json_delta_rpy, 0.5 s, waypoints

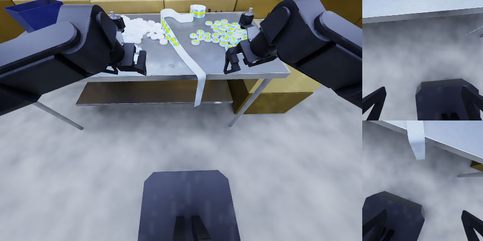R 571 -180 165, 36 14 -92, 35 -94 0, 99. L 560 196 167, 39 -3 -92, -9 -100 0, 99. Base. Camera 218 29 428, 49 -1 -87, -3 -100 -1

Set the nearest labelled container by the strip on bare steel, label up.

{"right": {"position": {"x": 0.0, "y": 0.2, "z": 0.0}, "rotation": {"roll": 0.0, "pitch": 0.0, "yaw": 0.1}}, "left": {"rotation": {"roll": 0.0, "pitch": -0.1, "yaw": -0.1}}, "base": {"forward": 25.0, "left": 0.0, "turn_left": 0.0}}
